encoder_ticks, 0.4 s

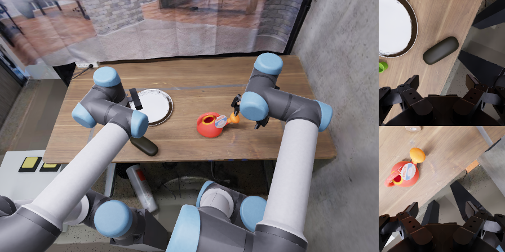R joints -205 -116 116 -89 -89 18, 331 -249 303, -2 3 -100, -67 -74 -1, 85. L joints -204 -109 122 -102 -89 45, 367 234 241, -1 2 -100, -93 -36 0, 85. Camera -134 -32 1042, 52 1 -86, -3 -100 -2
-282,733,3369,1041,1037,2248,85,-276,808,3431,890,1030,2557,85

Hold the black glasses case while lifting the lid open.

-282,733,3369,1041,1037,2248,85,-270,909,3512,706,1026,2922,85
